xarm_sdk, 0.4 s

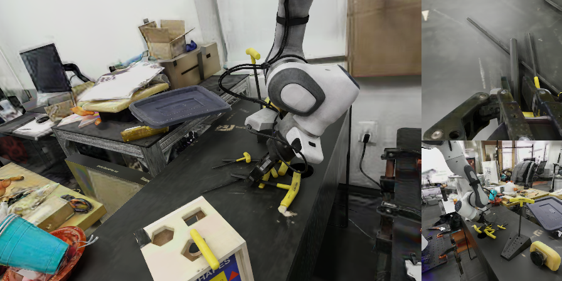R 512 39 18, 65 21 -73, 4 -97 -24, 21. Camera 231 539 463, 54 -70 -47, -84 -50 -22
arm.set_servo_cartesian([512.1, 39.1, 18.4, -161.6, -39.9, -9.9])
arm.set_gripper_position(208)

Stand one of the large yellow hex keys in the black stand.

arm.set_servo_cartesian([510.4, 38.8, 20.3, -162.1, -39.5, -9.6])
arm.set_gripper_position(2)
